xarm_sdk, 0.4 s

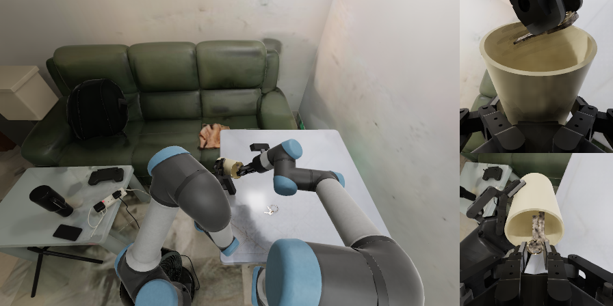R 466 -48 471, 18 58 -79, 37 -79 -49, 22. L 538 23 417, 90 -32 -29, -39 -32 -87, 80. Camera -43 27 1259, 62 -2 -78, -4 -100 0
right.set_servo_cartesian([465.8, -47.6, 470.6, -148.2, -21.3, 12.7])
right.set_gripper_position(216)
left.set_servo_cartesian([537.7, 23.3, 417.4, -108.3, -24.2, -102.0])
left.set_gripper_position(798)

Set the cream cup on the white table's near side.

right.set_servo_cartesian([482.0, -31.7, 458.4, -148.2, -21.3, 12.8])
right.set_gripper_position(348)
left.set_servo_cartesian([537.7, 23.4, 417.3, -108.3, -24.2, -102.1])
left.set_gripper_position(398)
